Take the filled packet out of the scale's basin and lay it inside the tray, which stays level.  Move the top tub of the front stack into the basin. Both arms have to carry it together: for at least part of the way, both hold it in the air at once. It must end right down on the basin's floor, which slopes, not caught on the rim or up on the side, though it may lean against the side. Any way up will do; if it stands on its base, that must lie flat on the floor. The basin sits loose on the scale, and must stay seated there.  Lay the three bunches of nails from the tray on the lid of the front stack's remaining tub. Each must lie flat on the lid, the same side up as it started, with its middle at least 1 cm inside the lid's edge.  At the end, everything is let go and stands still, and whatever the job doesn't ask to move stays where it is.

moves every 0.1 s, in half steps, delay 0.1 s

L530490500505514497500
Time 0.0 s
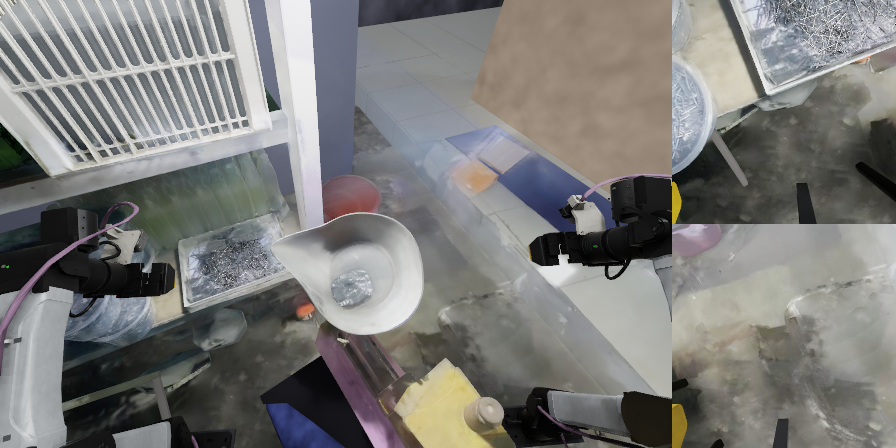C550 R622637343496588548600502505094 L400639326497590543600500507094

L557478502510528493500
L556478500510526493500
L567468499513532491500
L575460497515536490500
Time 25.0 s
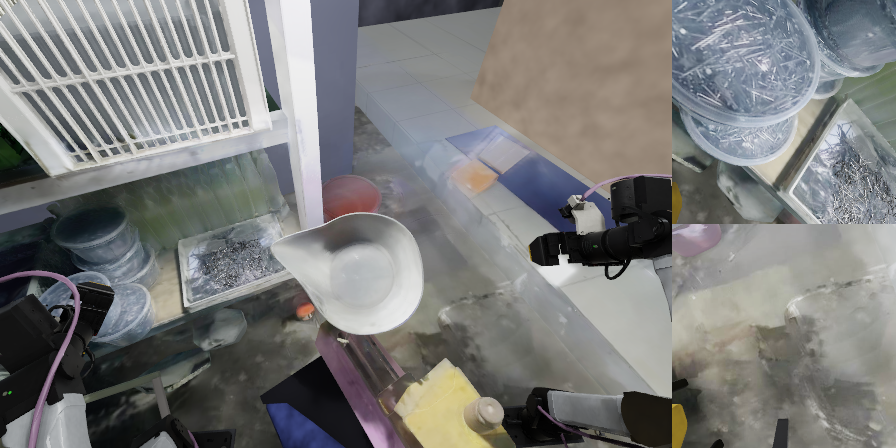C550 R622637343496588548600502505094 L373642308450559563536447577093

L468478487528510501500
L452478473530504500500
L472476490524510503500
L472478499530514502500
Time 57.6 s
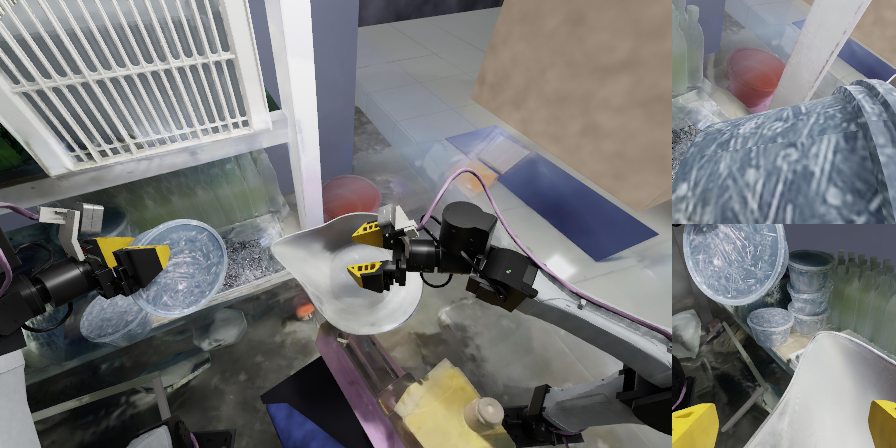C550 R505611326402513513514503599066 L426600322553537576584467457093

R412474508507492521500 L602450510532562510490
R412478508506492520500 L601448513535562511490
R440478506507494517500 L575454515530548505490
R469478505505498513500 L571454515529546503490
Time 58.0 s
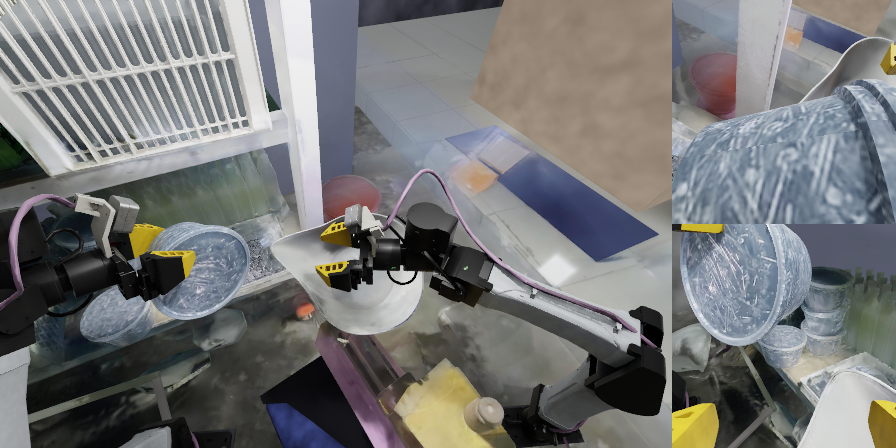C550 R491611326401507508508503600066 L439597321566538565575480436093

R490474503504500512500 L568454514529544503490
R496472502504500512500 L571452515530544505490
R496474502503500510500 L562458511524540499490
R496478502503500510500 L556462507522536495490
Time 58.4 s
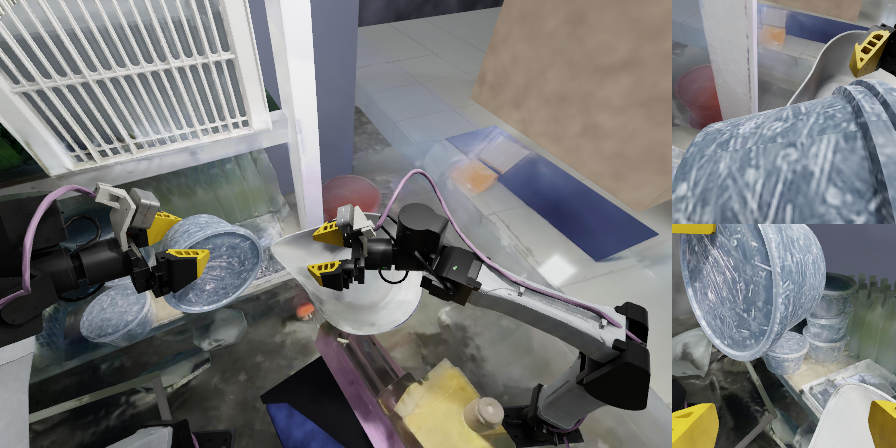C550 R489611326400506507507502600066 L445594322570538560568490427093

R496480502504500507500 L552464505521534496490
R496480502504500507500 L553462506521534496490
R496482502504500507500 L554460508521536496490
R496484502504500507500 L551462507520534494490
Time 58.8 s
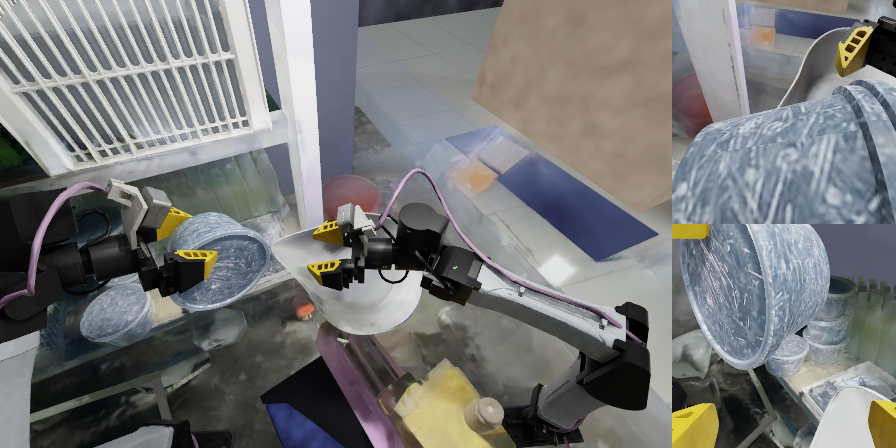C550 R489610326400505507507502600066 L449593322573539556562496422093

R496486502504500507500 L549464508520532494490
R496484502504500507500 L550466505520532494490
R496486502503500505500 L548464506519532493490
R496486502503500505500 L542464507518530491490
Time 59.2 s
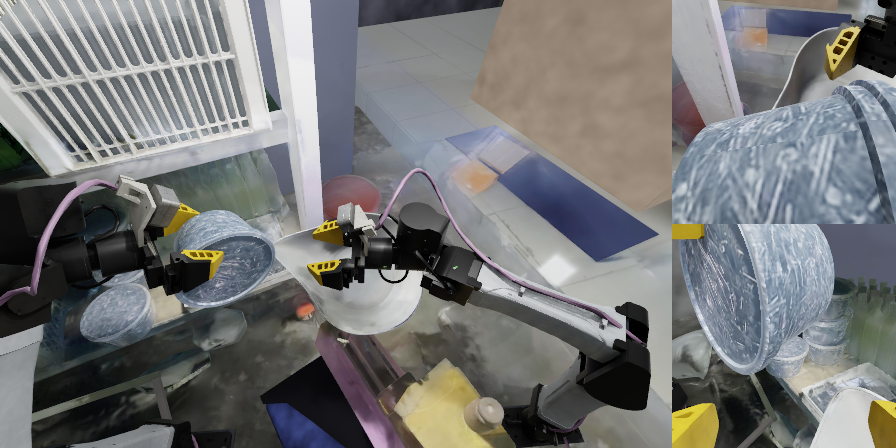C550 R489610326400505507507502600066 L452593322574540554559499419093

R496486502503500505500 L538466507517526489490
R496486502503500505500 L535466507517526489490
R496486502503500505500 L535468507514526488490
R496488502503500505500 L534468505514526488490
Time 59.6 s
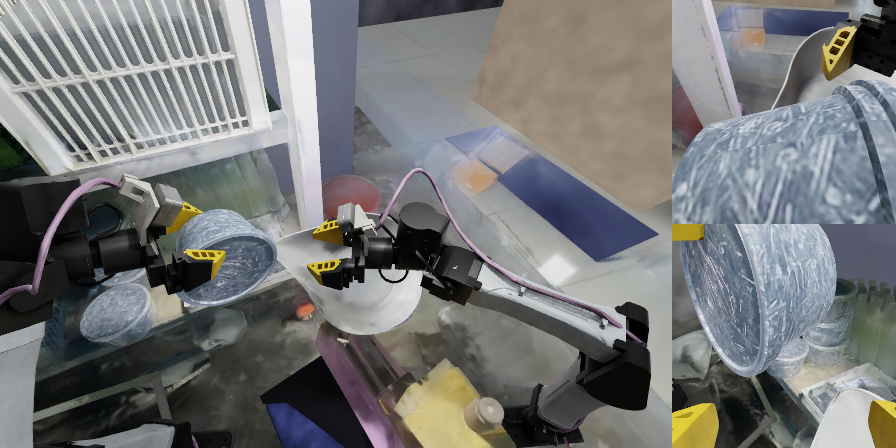C550 R489610326400504507507502600066 L452592322575540553558500419093

R496492502 L534466505514526488490
R496498502 L535466507516524487490
R496502502 L535466507516524487490
R496502502 L535466507516524487490
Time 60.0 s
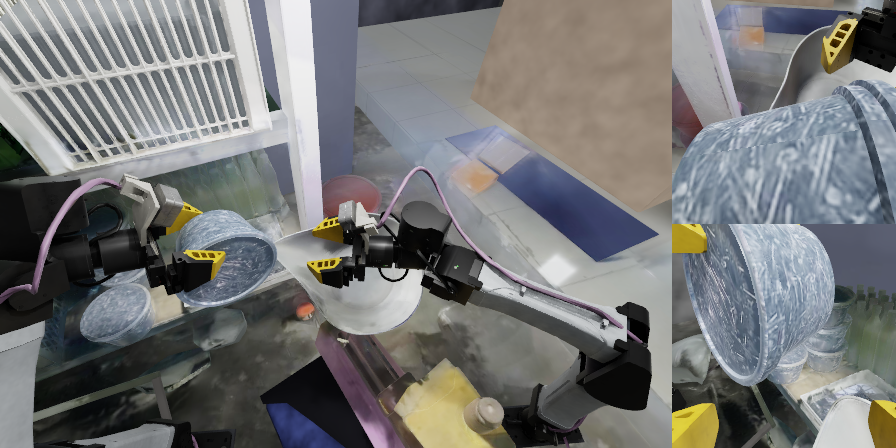C550 R489608326400502507507501600066 L452593322575541553558500419093

R496502502 L535466507516526487490
R496504502 L535466507516526487490
R496504502 L535466507516526487490
R496504502 L535464507516526487490
R496504502 L535464507516526487490
R496504502 L535464507516526487490
R496504502 L535466507516526487490
R496504502 L535466507516526487490
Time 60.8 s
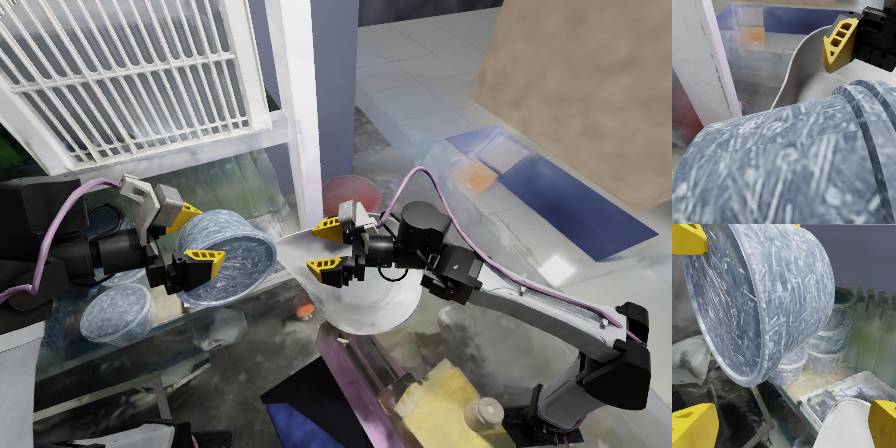C550 R489608327400502507507501600066 L452593322574541553558500419093

L534466505516524487490
L534464500516524487490
L533462499516524487490
L531462499516524487490
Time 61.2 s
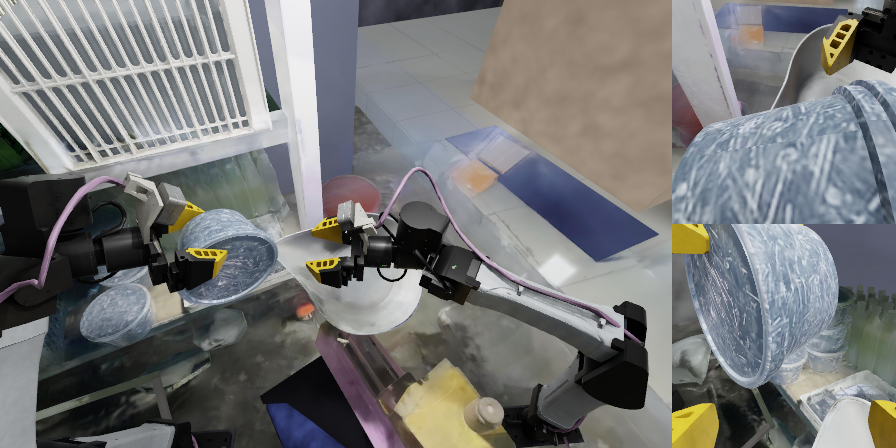C550 R489609327400502507507501600066 L453593323575541552557500418093

L531462499516524487490
L531464499515524485490
L530466498515522485490
L530466498515522485490
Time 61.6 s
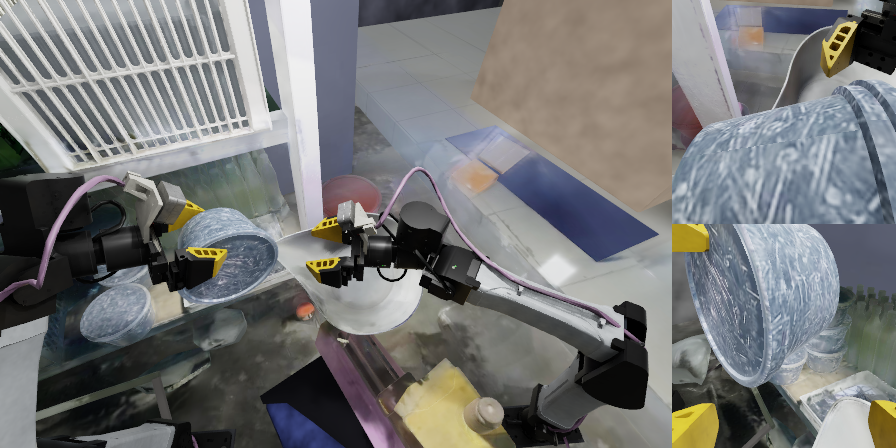C550 R489608327400502507507501600066 L453592323575541552557500418093

R472500503 L534466500516522487490
R445500504498498501500 L538466500516522487490
R425502507 L542466503516522487490
R421512509 L541466506518520486490
R431514511495502496500 L539466509518518486490
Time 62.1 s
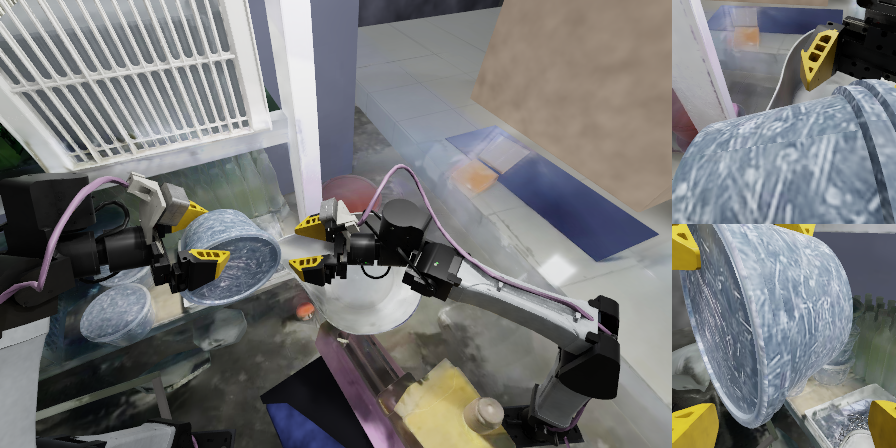C550 R479607327400499504504500600066 L455592322576541551556500417093

R443514512497502495500 L535466511518516486490
R454514511496504493500 L532468510518516486490
R460516510496504493500 L532470510516516487490
R467520510496506493500 L532470506516518487490
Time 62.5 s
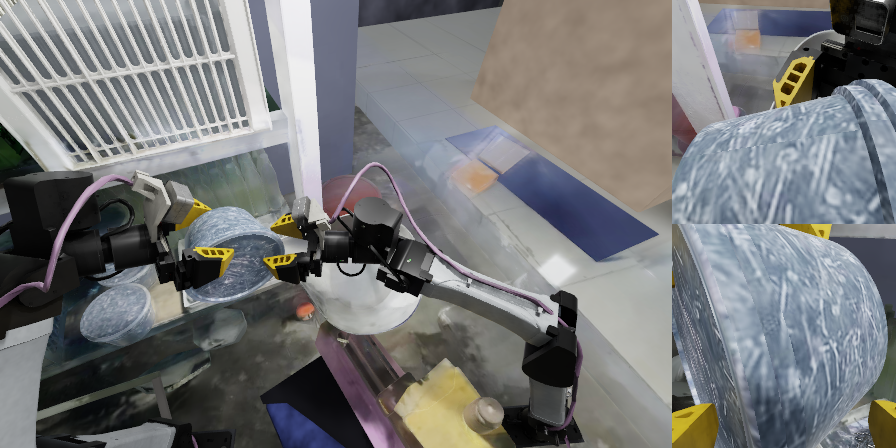C550 R469606327400498502502500600066 L456592323575540552556502417093

R471524513495506491500 L534468500516518487490
R479524511495506491500 L538466498515522485490
R482522509496506493500 L540464495514524484490
R488520504497504495500 L545462490515528481490
